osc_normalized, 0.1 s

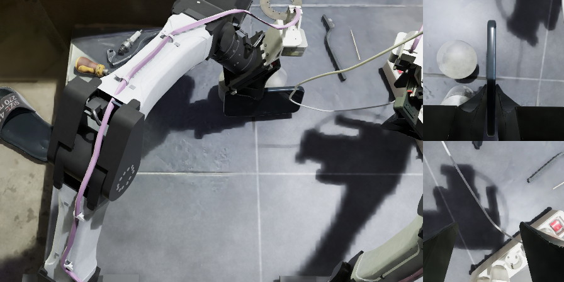R 325 -324 137, 27 64 -72, 92 -39 0, 86. L 369 -91 95, -9 -67 -73, -98 -9 20, 11. Camera -2 -6 848, 34 1 -94, 1 -100 0

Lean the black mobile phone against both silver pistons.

[0.000, 0.000, 0.000, 0.000, 0.000, 0.000, -1.00, 0.005, 0.017, -0.009, 0.012, 0.041, 0.002, 1.00]
